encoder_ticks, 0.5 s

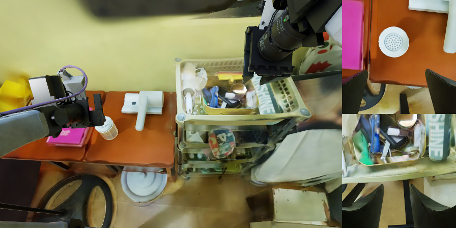R joints 8 95 103 -69 6 11, 365 -182 411, 50 -3 -86, -7 -100 0, 38. L joints 15 90 45 -4 7 7, 359 305 207, 66 5 -75, 10 -100 2, 86. Camera 53 -13 724, 54 6 -84, 6 -100 -4
2145,3132,3225,1266,2118,2172,38,2222,3073,2555,2007,2127,2122,86

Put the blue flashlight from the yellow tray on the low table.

2221,3265,3255,1354,2192,2293,38,2233,3026,2582,1977,2139,2134,87
